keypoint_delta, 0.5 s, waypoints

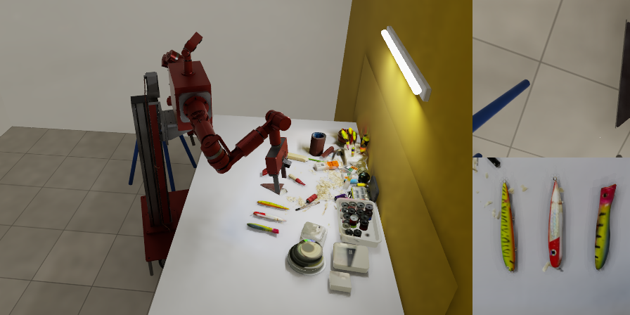R 184 1052 1356, 16 98 -6, -34 0 -94, 94. L -295 1476 2367, 17 98 4, 24 0 -97, 94. Base. Head -24 39. Camera 1259, 0 56 83, 100 0 0

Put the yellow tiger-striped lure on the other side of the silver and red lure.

done
